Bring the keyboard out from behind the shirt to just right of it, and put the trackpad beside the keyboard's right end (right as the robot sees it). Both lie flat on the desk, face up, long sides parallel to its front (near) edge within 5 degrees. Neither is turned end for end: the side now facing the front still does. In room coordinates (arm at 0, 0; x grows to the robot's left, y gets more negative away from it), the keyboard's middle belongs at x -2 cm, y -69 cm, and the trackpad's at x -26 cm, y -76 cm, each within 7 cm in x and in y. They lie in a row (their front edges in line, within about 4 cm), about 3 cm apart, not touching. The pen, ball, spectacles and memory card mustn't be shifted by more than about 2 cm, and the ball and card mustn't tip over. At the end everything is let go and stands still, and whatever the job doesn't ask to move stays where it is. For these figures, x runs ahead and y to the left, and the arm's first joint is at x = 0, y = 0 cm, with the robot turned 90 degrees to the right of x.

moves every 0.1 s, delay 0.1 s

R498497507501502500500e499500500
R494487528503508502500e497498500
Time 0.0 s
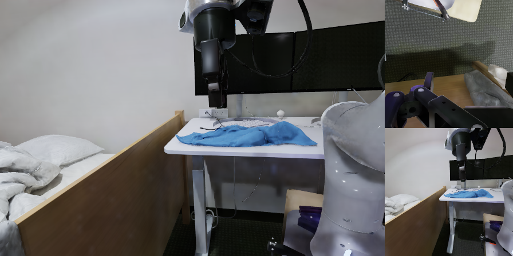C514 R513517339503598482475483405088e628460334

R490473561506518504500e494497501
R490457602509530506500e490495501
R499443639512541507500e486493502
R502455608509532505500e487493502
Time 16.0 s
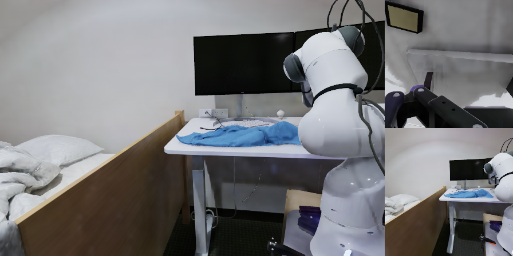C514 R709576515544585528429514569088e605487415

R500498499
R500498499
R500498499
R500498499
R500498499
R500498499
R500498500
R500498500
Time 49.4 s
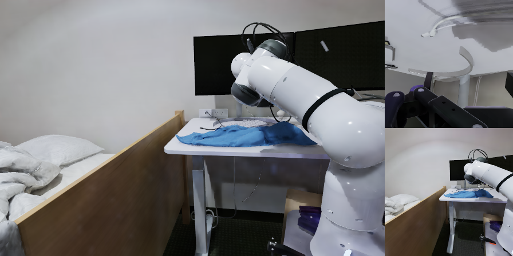C514 R645550535579561511475515596088e556499415

R431514545497477507500
R432515546497477506500
R436516546497478506500
R441516547498479505500
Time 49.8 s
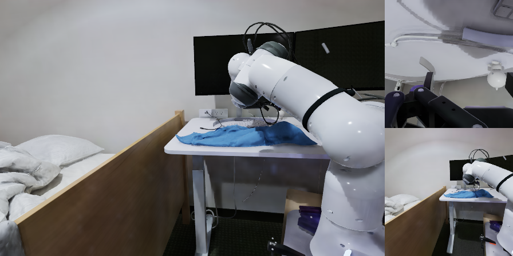C514 R625555548572565524457515589088e556500415

R455518543498484504500
R467520540499489502500
R476523536499493501500
R480525533498495500500
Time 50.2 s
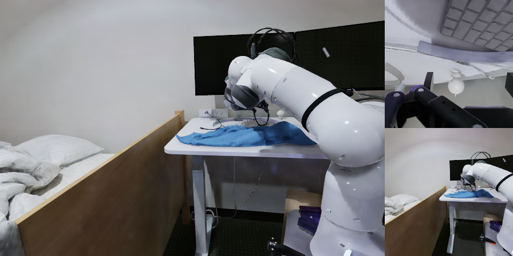C514 R610560560566567533445514582088e560506419

R483523527499497500500
R485520523
R488514516
R490509511
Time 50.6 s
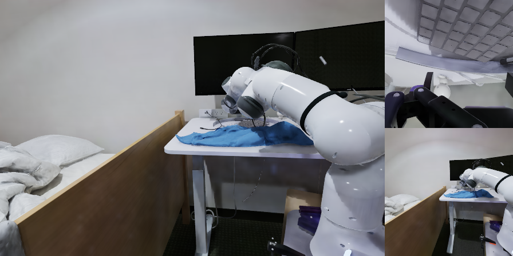C514 R608565565567567533444516581088e564514423

R491504506500498503500
R492502504500499503500
R492502502500499504500
R492503502500499504500
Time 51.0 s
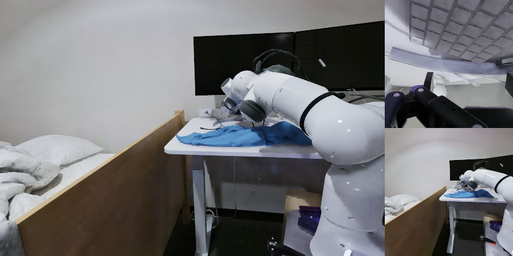C514 R608566567567566534444516581088e566517425

R493505501499499504500
R493505501499499504500
R493505501499499504500
R492505501500499503500
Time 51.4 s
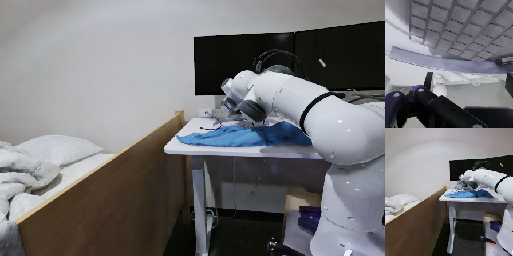C514 R608565567567566534444516581088e567517425

R492505501500498503500
R492505501500498503500
R492505501500498503500
R491510503500498503500
R489514505500498503500
R491517505500499503500
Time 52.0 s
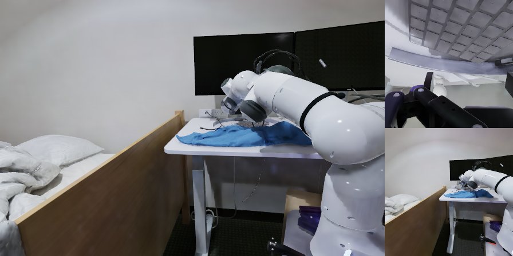C514 R607567567567566533444516581088e567518425

R493518505500499503500
R496518504
R497516502
R496513501
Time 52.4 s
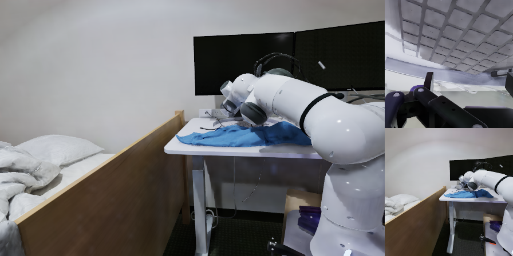C514 R606571567567567533443516581088e567520425

R496511501
R496508500501499503500
R497507499501499503500
R497507497501499503500
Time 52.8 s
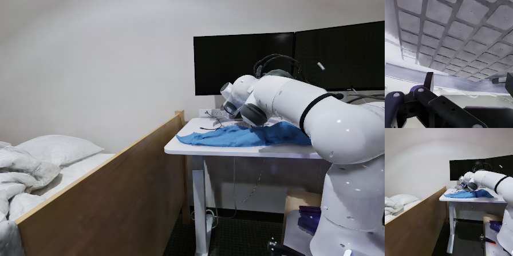C514 R607573567567567533444516581088e567521426

R497506495
R498504490
R500502485500501503500
R502500481499502503500
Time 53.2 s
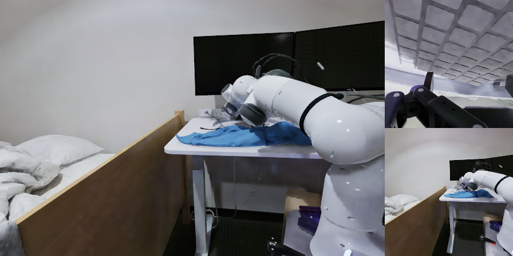C514 R608575567566567534443515581088e566520425

R503500480499503503500
R504500479499504503500
R505500479499504503500
R506500477499505503500
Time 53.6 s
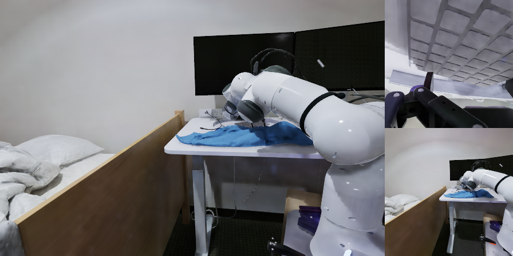C514 R609575564566568532446515583088e564516424

R508500475498506503500
R509501473498506503500
R509501472498506503500
R508501471497507503500
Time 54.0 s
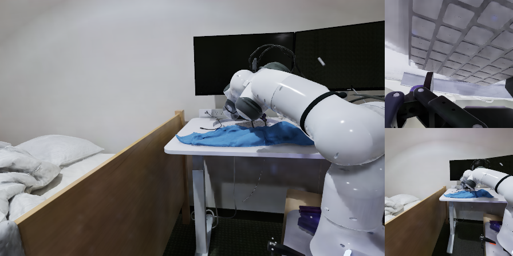C514 R611574561567568529449514585088e562514423

R508502470497507503500
R507502469497507503500
R507503467497507503500
R506503466497507503500
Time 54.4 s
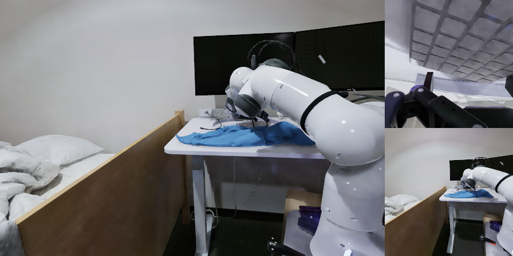C514 R614574557568569526453513587088e561511421

R506504466497507504500
R505504465496507504500
R505505465496508504500
R504505465496508504500
